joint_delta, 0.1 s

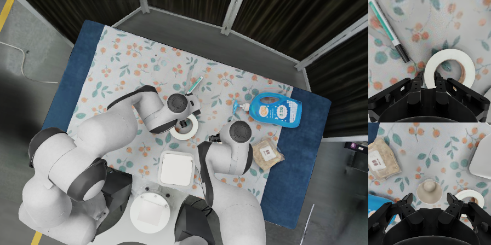R joints -21 12 30 -136 -11 145 120, 499 -162 110, 0 0 -100, -54 84 0, 85. L joints 1 29 -20 -126 21 152 -38, 513 58 24, 0 0 -100, -67 -74 0, 25. Camera 370 -30 1372, 9 4 -100, 42 -91 0

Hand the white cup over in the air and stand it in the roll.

R517551475502451542535500 L500500500500500500500475
